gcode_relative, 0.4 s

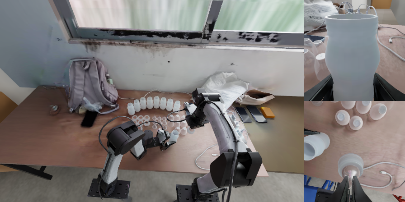R 282 -205 200, 10 1 -100, 33 -94 2, 7. L 274 -108 64, 33 -93 -15, -94 -33 0, 50. Camera -87 -3 799, 67 4 -74, 6 -100 0

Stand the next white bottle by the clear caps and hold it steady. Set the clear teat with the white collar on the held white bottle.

T1 G91 G1 X0.2 Y-0.7 Z-0.4 A-0.4 B0.4 C0.1 S1.9
T2 G91 G1 X-2.6 Y-49.5 Z-9.8 A-1.6 B-0.4 C-0.1 S8.3
